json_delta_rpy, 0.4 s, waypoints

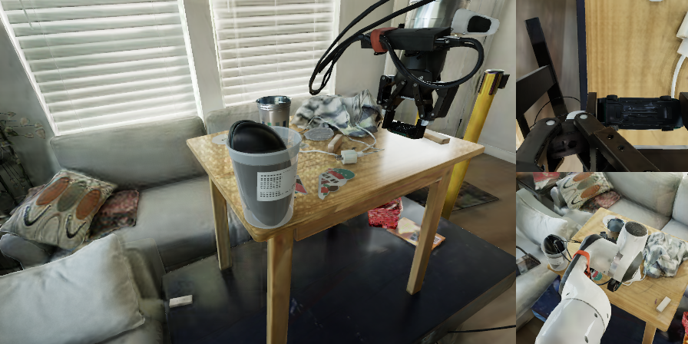R 385 58 83, 3 13 -99, 97 -24 0, 68. Camera 163 590 284, 70 -53 -48, -63 -78 -7

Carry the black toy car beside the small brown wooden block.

{"arm": {"position": {"x": 1.3, "y": -66.6, "z": -4.9}, "rotation": {"roll": -17.4, "pitch": 4.1, "yaw": -0.8}, "grip": 0.60}}
